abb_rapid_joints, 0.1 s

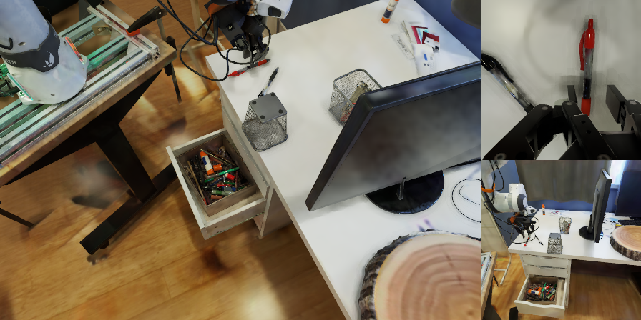R joints 41 31 13 -133 -26 163 8, 269 419 39, 1 0 -100, -94 35 -1, 37. Camera 680 -92 681, -30 35 -89, 75 67 1
MoveAbsJ [40.5,31.5,12.8,-133.3,-26.2,162.5,7.8], vmax, fine, tool0;
g_MoveTo 36.8;

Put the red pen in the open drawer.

MoveAbsJ [41.5,33.9,11.6,-132.2,-26.9,163.8,8.4], vmax, fine, tool0;
g_MoveTo 36.1;
